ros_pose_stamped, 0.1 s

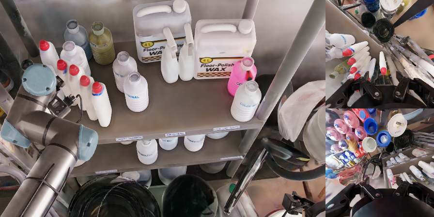R 379 -318 532, 50 1 -87, -3 100 0, 88. L 499 448 340, 16 29 -94, -90 44 -2, 87. Camera 86 -46 1546, 38 11 -92, 28 -96 0
right_pose: {position: {x: 0.3785, y: -0.3182, z: 0.5321}, orientation: {x: -0.014, y: 0.966, z: 0.003, w: 0.256}}
right_gripper: {position: 0.0876}
left_pose: {position: {x: 0.4989, y: 0.4479, z: 0.3403}, orientation: {x: -0.523, y: 0.836, z: 0.083, w: 0.146}}
left_gripper: {position: 0.0869}

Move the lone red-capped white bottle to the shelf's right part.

left_pose: {position: {x: 0.5092, y: 0.4813, z: 0.2888}, orientation: {x: -0.614, y: 0.770, z: 0.107, w: 0.134}}
left_gripper: {position: 0.0876}
